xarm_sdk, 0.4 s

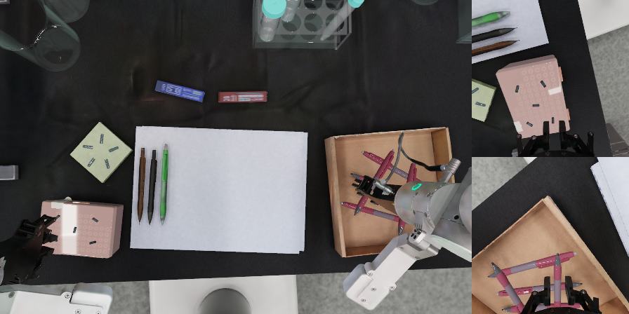R 403 -264 35, 0 0 -100, 59 81 0, 20. L 370 256 84, 0 1 -100, -94 33 0, 13. Camera 463 -31 594, 4 -2 -100, -7 -100 2
right.set_servo_cartesian([402.7, -264.4, 35.5, -179.7, -0.1, 143.9])
right.set_gripper_position(244)
left.set_servo_cartesian([370.3, 255.9, 83.6, -179.9, 0.6, -109.5])
left.set_gripper_position(161)

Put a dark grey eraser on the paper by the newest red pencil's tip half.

right.set_servo_cartesian([403.7, -264.6, 26.7, -179.9, 0.0, 143.8])
right.set_gripper_position(238)
left.set_servo_cartesian([369.3, 256.0, 72.3, -180.1, 0.5, -109.4])
left.set_gripper_position(159)
